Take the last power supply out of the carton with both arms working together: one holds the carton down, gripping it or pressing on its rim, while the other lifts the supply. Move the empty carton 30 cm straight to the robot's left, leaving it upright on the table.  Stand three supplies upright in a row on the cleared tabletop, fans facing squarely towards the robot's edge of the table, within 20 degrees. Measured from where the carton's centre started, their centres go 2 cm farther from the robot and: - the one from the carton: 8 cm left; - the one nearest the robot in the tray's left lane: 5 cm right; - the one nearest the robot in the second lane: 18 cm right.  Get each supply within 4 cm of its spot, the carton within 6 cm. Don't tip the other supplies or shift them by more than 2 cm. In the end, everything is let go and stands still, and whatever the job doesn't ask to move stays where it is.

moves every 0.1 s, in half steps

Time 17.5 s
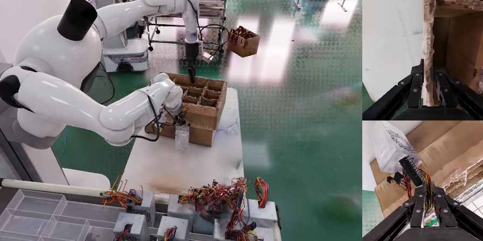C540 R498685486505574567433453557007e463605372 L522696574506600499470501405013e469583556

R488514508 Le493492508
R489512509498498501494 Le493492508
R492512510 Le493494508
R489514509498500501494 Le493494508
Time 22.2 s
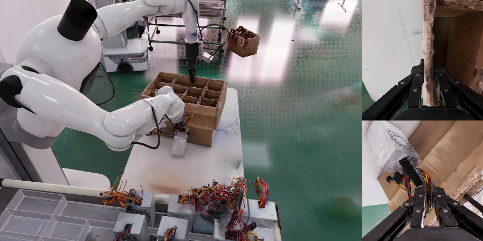C540 R500695488506573568452442566007e462612375 L522696574506600499470501405013e469583556

R470514496496496502494 Le491496509
R472514495 Le493496508
R488510492 Le493496508
R490508493497498499494 Le493496508
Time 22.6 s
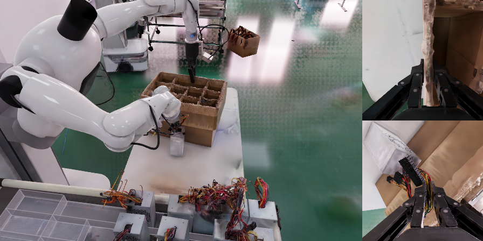C540 R495696488504573568451442565007e462612374 L522696574506600499470501405013e469583556

R489506496 Le493494508
R488506497 Le493494508
R490504498499498498494 Le493494508
R485502500 Le493494508
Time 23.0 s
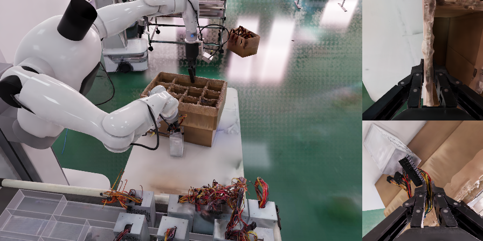C540 R494697488505574567450443565007e462612373 L522696574506600499470501405013e469583556

R485502500 Le493494508
R488502499 Le493494508
R495502498 Le493494508
R495502498 Le493494508
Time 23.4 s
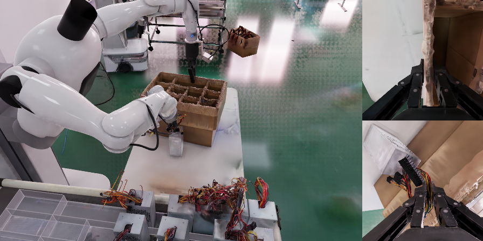C540 R493697489504574567449444565007e462612373 L522696574506600499470501405013e469583556

R495504498 Le493496508
R495504498 Le493496508
R497502499 Le493494508
R497502499 Le493494508
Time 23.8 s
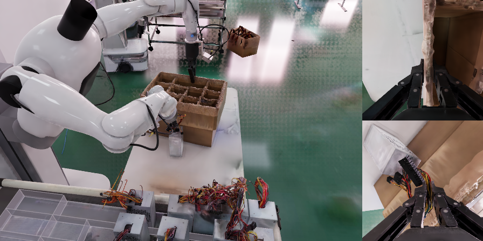C540 R493697488504574567450443565007e462612373 L522696574506600499470501405013e469583556

R497502499 Le493494508
R497502499 Le493494508
Le493494508
Le493494508
Le493494508
Le493494508
R497502499499500498534 L500500500500500500540e493496508
R499502498499500498534 L500500500500500500540e493496508
R504498500501500497527 L499500498500500500537e493496508
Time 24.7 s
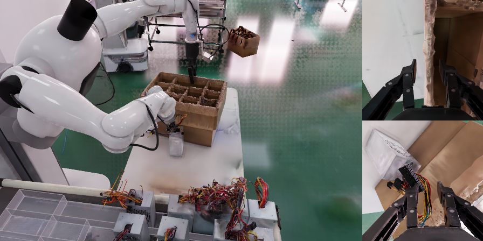C540 R491698488504575567449444566035e461612373 L522696574506600499470501405044e469583557

R511492504502500499509 L497502497500500500518e493496508
R506494504 L501500497499500498506
R502496504
hold
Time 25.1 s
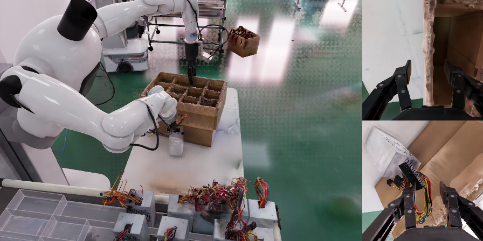C540 R492697488504574567449444565040e462612373 L521696574507600499470501405056e468583558

hold
hold
hold
hold
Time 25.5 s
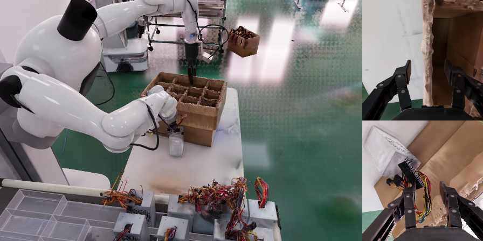C540 R492697488504574567449444565040e462612373 L522696574507600499470501404056e468582558

hold
hold
R499482483 L501478502
R498464466501498502500 L501456502502500499500
R497442440498498505500 L499426492e476450511
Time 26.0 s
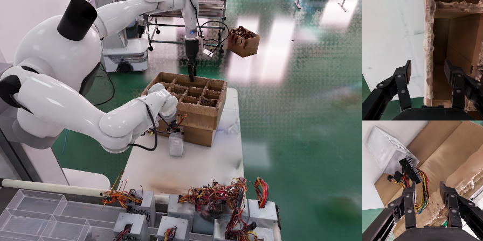C540 R492693486503574567448443564040e461610371 L522692575508600499471501404056e468580557

R495432421496500511500 L491408484501502497500
R497444420492504510500 L486422473e470444511
R492468425485508511500 L482444464
R489476428483508510500 L479454459499502503500
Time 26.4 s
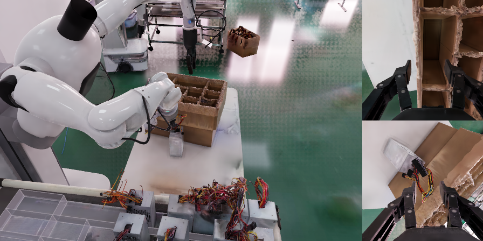C540 R490682469498579561455445570040e459598364 L519675568509600499471502404056e462569560

R492486453488504508500 L488470474e497478493
R493490450488508508500 L490478483
R487490438482512508500 L490478478499500503500
R489484426478512510500 L489474472
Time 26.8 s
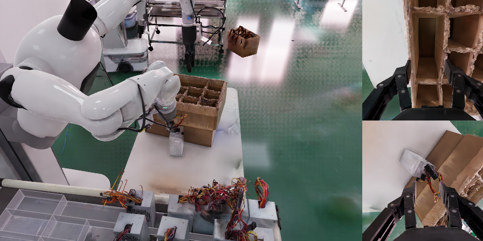C540 R488679457497585553463450578040e459590363 L517670564507600499470501404056e461565559

R493490455487506506500 L492484482
R493492455487508506537 L495494494
R487490438482512508537
R489484426479514507526 Le502486490
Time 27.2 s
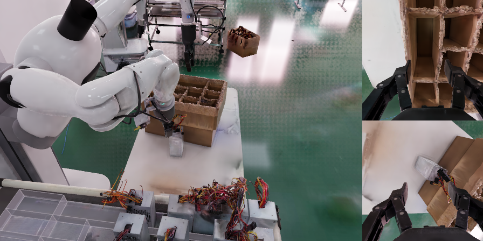C540 R487676446496590543471458586072e458582363 L517669563507600499470501405056e460564558

R492490453486508504508 Le501484488
R492492453488508503500 L505498496
R487490438484512507500
R488484424479514507500 L497502503
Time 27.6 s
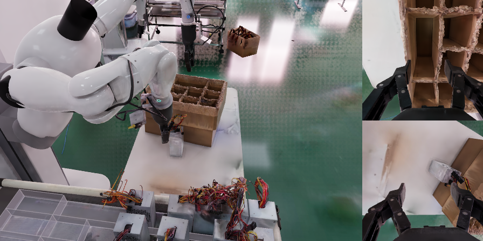C540 R485673435496594533479467592076e456576363 L517668562507600499470501405056e460562558

R493490450486508504500
R491492451489508505500
R488492435485510507500e488460503
R490490424482512508500e485452507 Le502488490
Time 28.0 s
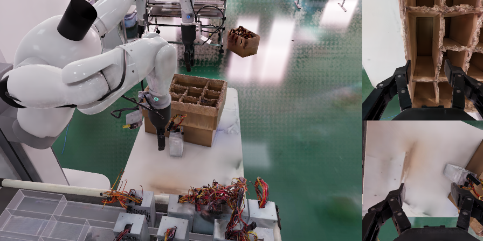C540 R483672425494597525485474595076e454570363 L517669562507600499470501405056e460562557

R496492451489508505500 Le502486490
R491496451489508505500
R489496437488510508500
R490494424486510508500 L496502502
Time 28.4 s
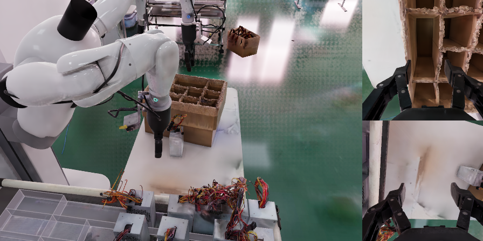C540 R482670413491598517492482598076e453566364 L517668562507600499470501405056e460560556

R494496448489506505500e488468508 L496502502
R493498446489506505500e486466508
R493498440489508505500
R489500426487510506500
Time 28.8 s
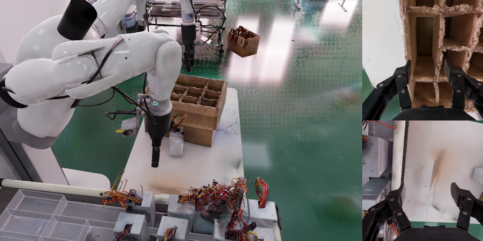C540 R480669400488599509498491600076e451561365 L517669562507600499470501405056e460560556

R492500449491506504500
R493500446493506503500e493484503 Le504490489
R492502433492506506500e493482503 Le504490489
R494502424490508507500
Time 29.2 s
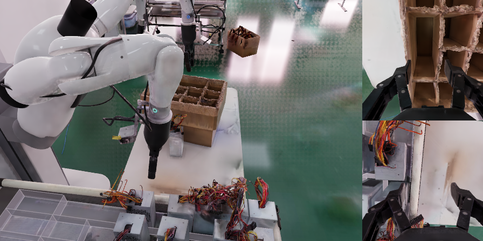C540 R479669387485599503502497600076e450559365 L517668562507600499470501405056e460559555

R493502450493506503500
R491502451493506503500 L496502502
R492502444492506506500e499492507
R492504442492506506500e502492510
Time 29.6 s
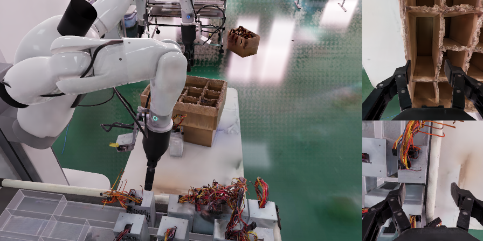C540 R477670377482598499506502600076e450559365 L516669563507600499470501405056e460559555

R494502459493504503500
R498500470
R497500473496502502500
R495502474496504502500
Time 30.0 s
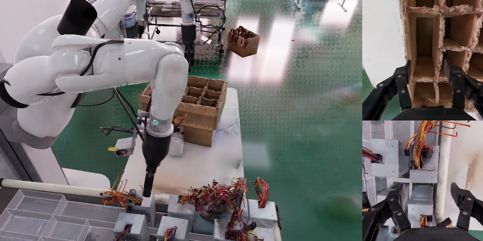C540 R477669371481598496507505600076e450559365 L517669562507600499470501405056e460559555

R494504476e500490511
R494502481497502503500e502488514
R500500485
R498502486496502502500
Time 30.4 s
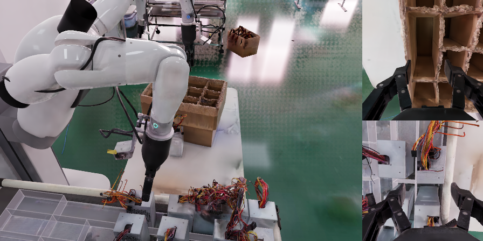C540 R476670367479598495509507599076e450557367 L517668562507600499470501405056e460559555

R494502483
R496502486
R497502493
R498502495e502494510
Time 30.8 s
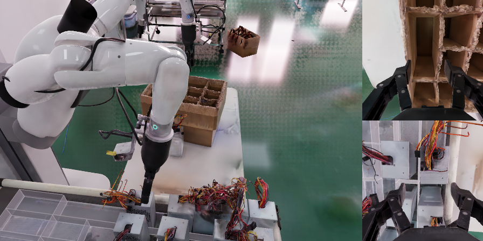C540 R476670366479598494509508599076e450557367 L517668562507600499470501405056e460559555

R498502496e502494510
hold
hold
hold
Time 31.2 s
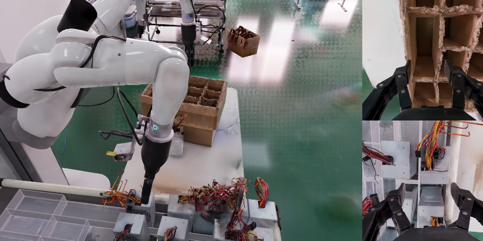C540 R476670365479598494509508599076e450557368 L517668562507600499470501405056e460559555

hold
hold
hold
hold
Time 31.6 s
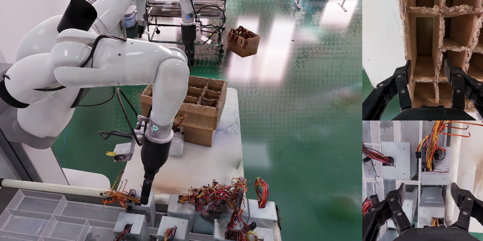C540 R475670365479597494509508599076e451557368 L517668562507600499470501405056e460559555

R500516504501500502500
R499534512502500504500
R495556518504498509500
R495566522505498511500
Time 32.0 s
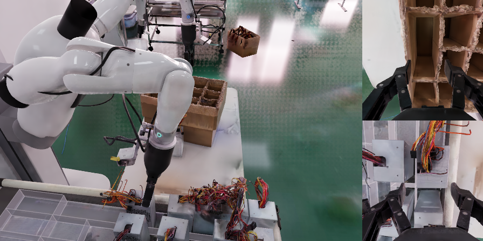C540 R476678367475597496509507599076e454562369 L517668562507600499470501405056e460559555

R494544516503498507500
R493532510500500504500
R491538504500500504500
R490530502
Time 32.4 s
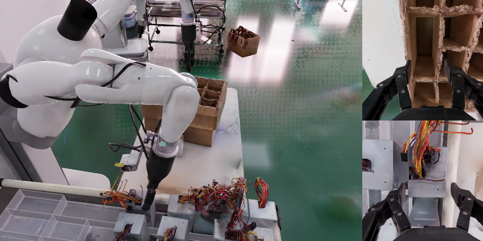C540 R474685369472596496508506599076e457568370 L517668562507600499470501405056e460559555

R490524498500500504500
R489526496500500504500
R486528498501500506500
R492518497
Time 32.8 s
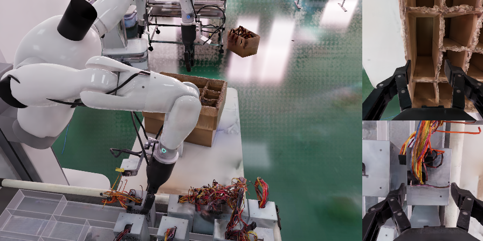C540 R473690369469595497508506600076e459572370 L517668562507600499470501405056e460559555

R491514500500500504500
R491514500e508508512
R488514499498500505500
R494514501
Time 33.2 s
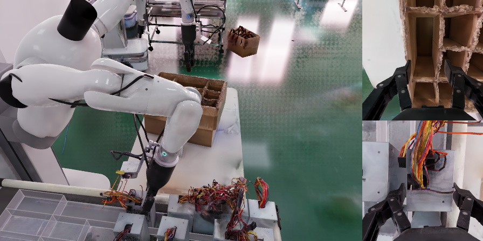C540 R471693369467594496508507599076e461574372 L517668562507600499470501405056e460559555

R492514501
R493512499501500502500
R495506498
R495502498
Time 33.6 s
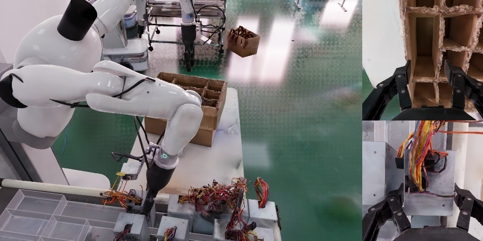C540 R471695369466594496508507599076e461576372 L517668562507600499470501405056e460559555

R496500500
hold
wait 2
R497500499499500503460
R497500499499500503460
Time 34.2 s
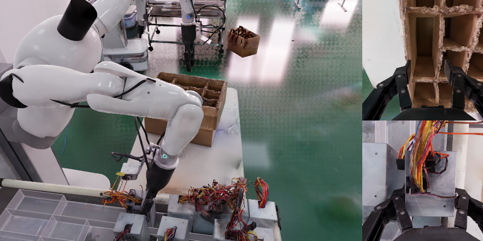C540 R470695369465594496508507599065e461576372 L517668562507600499470501405056e460559555

R498502501500500500460
R499502503500500500460
R501502502500500500460
R501500502500500500460
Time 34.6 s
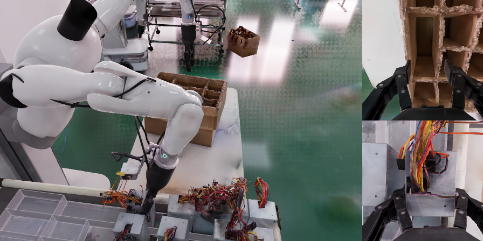C540 R470695369466594496508507599064e461576373 L517668562507600499470501405056e460559555

R501492502
R501482502
R501470502501500497490
R501464497
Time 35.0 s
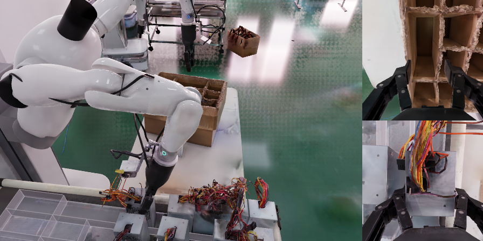C540 R470692369466594496507507600064e461574372 L517668562507600499470501405056e460559555

R503442497499500492490
R504422498499500487490e459420483
R510404498498500486490
R512400497498502486490
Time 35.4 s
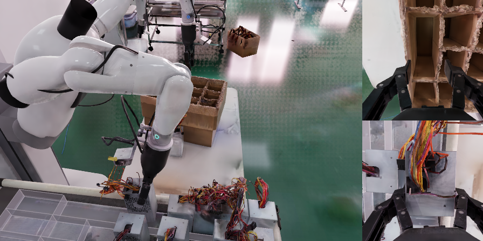C540 R471677370474596496508506599064e453560370 L517668562507600499470501405056e460559555

R505414498499500487490
R502432499498500490490
R502462499
R502484499
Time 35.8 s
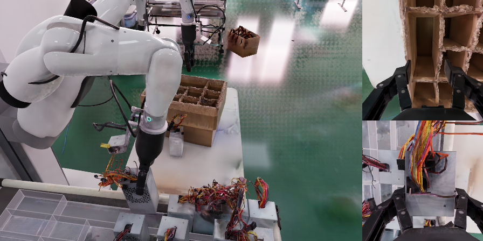C540 R472666370479598495508507599064e447551369 L517668562507600499470501405056e460559555

R501494497
R501494497
R501494497
R501496497
R502496499
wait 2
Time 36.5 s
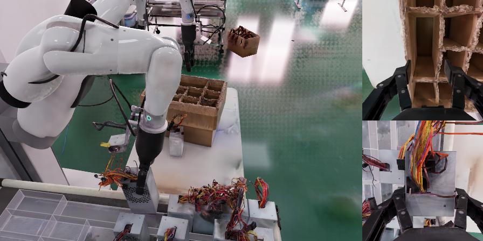C540 R472666370479598495508507599064e447551369 L517668562507600499470501405056e460559555

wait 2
R504500514502508499490
R509500529504516498490
R516500554507524497490
R518502569507530497490
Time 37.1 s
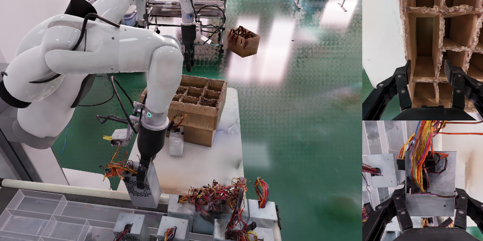C540 R474665377480598500523505597064e447551371 L517668562507600499470501405056e460559555

R523502575510534498490
R523500575510534498490
R514500546506520499490
R513502549506518499490
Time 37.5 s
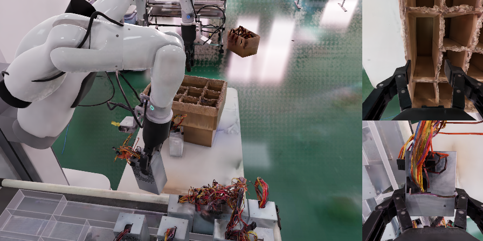C540 R477665389482598509542500591064e449551373 L517668562507600499470501405056e460559555

R518502560507530501490
R515502553507520501490
R516502550506520499490
R518502560507530501490
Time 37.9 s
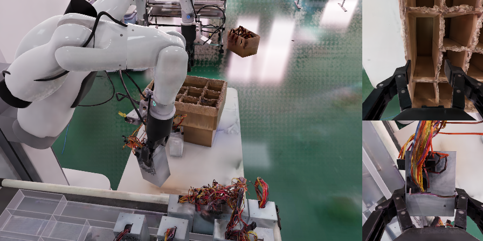C540 R480666399483597516558497581064e450551374 L517668562507600499470501405056e460559555

R515498553507520501490e506510499
R516502550505520502490e507512497
R518506560507530501490
R516504550506520499490
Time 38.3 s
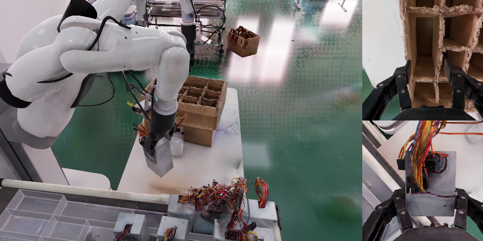C540 R482666409485596522572495570064e452553375 L517668562507600499470501405056e460559555

R517508552506520499490
R520518559505532502490
R524528573508536503490
R522538567508534503490e514526492
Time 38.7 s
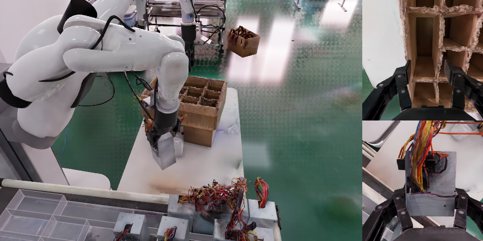C540 R485670419488596527584495554064e452553377 L517668562507600499470501405056e460559555

R514526540505520502490e510526484
R515528537505518502490
R520542544504530505490
R512534541505522502490
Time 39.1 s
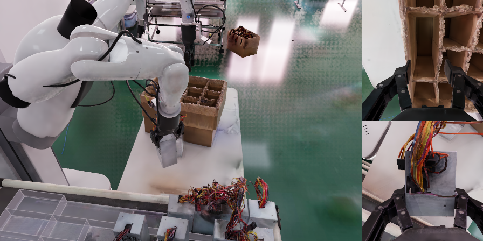C540 R488678428491595531593497537064e455558376 L517668562507600499470501405056e460559555

R510534542505522502490e512526492
R519542546504530505490e516536493
R519532542505520502490
R516534541505520502490
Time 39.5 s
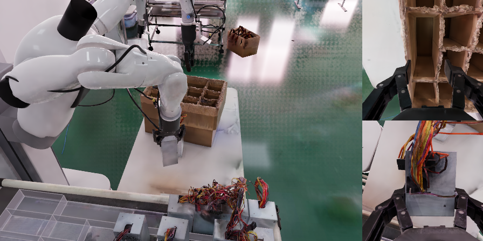C540 R490685435494594534598499520064e458563375 L517668562507600499470501405056e460559555

R516544550506528504490
R513534543506522504490
R513534543506522504490
R520544548504530505490e516536506
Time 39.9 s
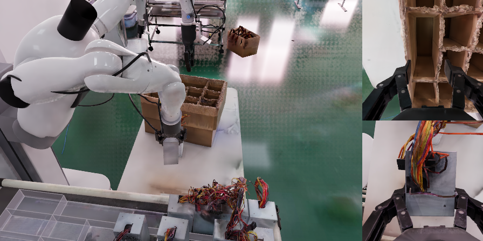C540 R493694443497593537600502502064e460567378 L517668562507600499470501405056e460559555

R514534542503522503490e513534501
R512536536504516500490
R516550536505520502490
R515554537505520502490
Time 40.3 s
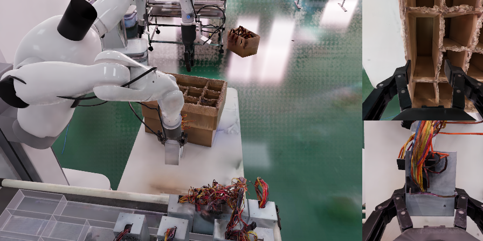C540 R494703449500592539599505487064e463574379 L517668562507600499470501405056e460559555

R511558530503514501490
R511564524504508498490
R506556519
R508552514
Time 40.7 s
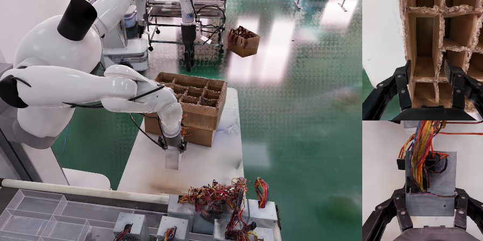C540 R495716452502592540598505483064e466584381 L517668562507600499470501405056e460559555

R512552512
R509548511
R505530511
R507522510
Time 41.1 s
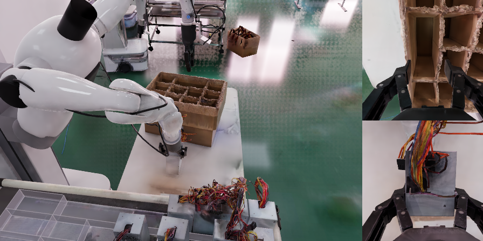C540 R495724453502592540598505483064e467592381 L517668562507600499470501405056e460559555

R509522511
R509520509502502499490
R505514511
R506510508
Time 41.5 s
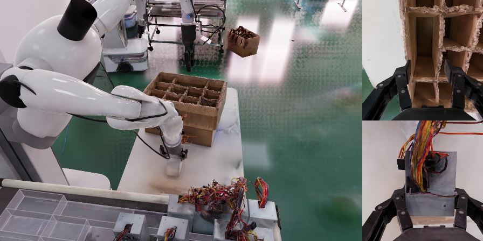C540 R495729453502592540598505482064e467598381 L517668562507600499470501405056e460559555

R505508511
R507508515
R506508517
R507508515
